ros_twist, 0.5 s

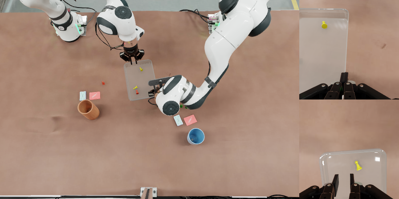R 281 -78 96, 4 3 -100, -12 99 2, 25. L 426 60 30, -60 -13 -79, -21 98 0, 2. Camera 866 32 1037, -35 -2 -94, 0 100 -2

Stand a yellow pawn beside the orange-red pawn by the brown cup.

right_twist: {linear: {x: -0.014, y: 0.028, z: -0.056}, angular: {x: 0.00, y: -0.02, z: 0.46}}
right_gripper: {position: 0.025}
left_twist: {linear: {x: 0.000, y: 0.000, z: 0.000}, angular: {x: 0.00, y: 0.00, z: 0.00}}
left_gripper: {position: 0.000}
